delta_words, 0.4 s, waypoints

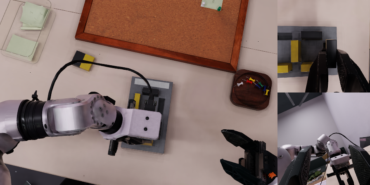R 144 598 54, -77 -51 38, 18 40 90, 51. L 6 760 91, 52 84 -17, -15 -10 -98, 12. Camera 844, 0 97 24, 100 0 0

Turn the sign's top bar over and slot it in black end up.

R right 0 tipaway 0 open 2 L left 2 down 5 tipaway 0 close 12
